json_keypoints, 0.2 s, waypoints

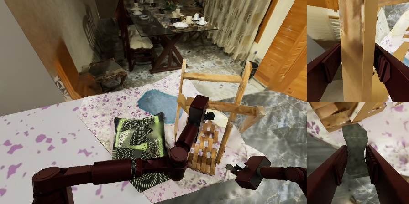R 558 -429 94, 38 21 -90, 67 -74 11, 24. L 698 -211 472, 85 -50 -16, -19 0 -98, 39. Base. Camera 257 2 922, 71 1 -70, 0 -100 -2
{"right": {"points": [512.7, -454.6, 201.7, 543.5, -412.7, 91.3, 572.9, -445.4, 96.0]}, "left": {"points": [595.7, -150.6, 492.0, 692.3, -210.5, 443.4, 703.3, -210.6, 501.5]}, "base": [0.0, 0.0, 0.000]}

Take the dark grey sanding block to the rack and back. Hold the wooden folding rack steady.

{"right": {"points": [514.1, -461.6, 194.4, 549.4, -427.4, 84.4, 563.2, -441.7, 86.3]}, "left": {"points": [595.7, -150.4, 492.0, 693.3, -210.3, 448.7, 702.3, -210.4, 496.2]}, "base": [-0.3, 0.0, 0.000]}
